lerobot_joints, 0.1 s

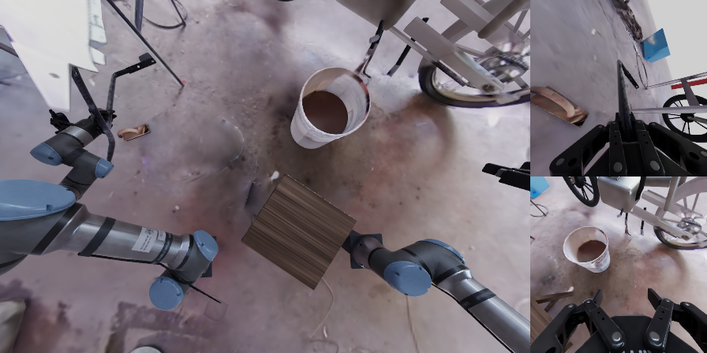R joints -72 -55 -112 -78 81 17, 378 -483 607, 46 -1 -89, -1 -100 0, 88. L joints -40 -140 -92 -3 47 -25, 732 801 216, 78 -12 -61, 51 -43 74, 24. Camera 364 79 941, 4 -2 -100, -4 -100 2
{"right_j1.pos": -71.7, "right_j2.pos": -54.5, "right_j3.pos": -112.0, "right_j4.pos": -77.5, "right_j5.pos": 81.2, "right_j6.pos": 16.6, "right_grip.pos": 100, "left_j1.pos": -40.3, "left_j2.pos": -140.2, "left_j3.pos": -92.1, "left_j4.pos": -3.4, "left_j5.pos": 47.5, "left_j6.pos": -25.5, "left_grip.pos": 27}

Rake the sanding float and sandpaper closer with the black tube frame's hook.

{"right_j1.pos": -71.7, "right_j2.pos": -54.5, "right_j3.pos": -112.0, "right_j4.pos": -77.5, "right_j5.pos": 81.2, "right_j6.pos": 16.6, "right_grip.pos": 100, "left_j1.pos": -44.8, "left_j2.pos": -148.9, "left_j3.pos": -73.2, "left_j4.pos": -10.1, "left_j5.pos": 50.2, "left_j6.pos": -30.6, "left_grip.pos": 0}
